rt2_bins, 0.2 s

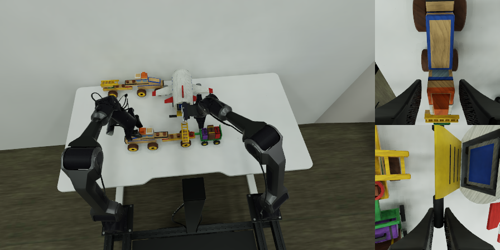R 413 -57 124, 38 15 -91, 92 -1 38, 12. L 339 209 138, -1 -34 -94, 100 -1 -1, 45. Camera -145 19 1007, 50 -3 -87, -7 -100 -1

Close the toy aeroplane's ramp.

0 133 128 133 128 131 128 229 128 128 128 128 128 128 139
